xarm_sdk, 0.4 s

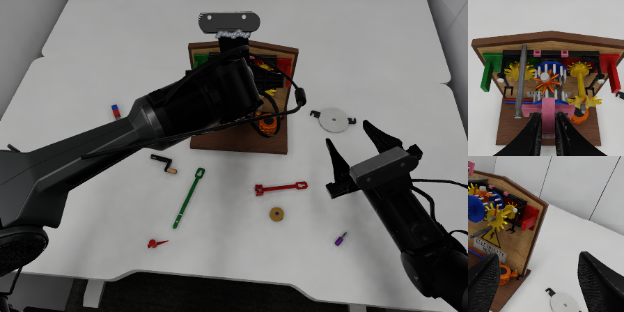R 333 -200 245, 91 41 -10, 42 -86 29, 59. L 417 -6 280, 73 2 -68, 4 -100 1, 9. Camera 16 -43 702, 50 5 -87, 10 -99 0
right.set_servo_cartesian([333.2, -199.9, 244.9, 109.6, -72.2, 95.3])
right.set_gripper_position(499)
left.set_servo_cartesian([416.7, -6.4, 280.5, 179.2, -47.2, 2.8])
left.set_gripper_position(80)

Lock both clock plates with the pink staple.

right.set_servo_cartesian([287.8, -218.5, 220.3, 175.1, -80.5, 36.6])
right.set_gripper_position(506)
left.set_servo_cartesian([502.8, -11.2, 252.3, 180.3, -55.4, 1.7])
left.set_gripper_position(0)
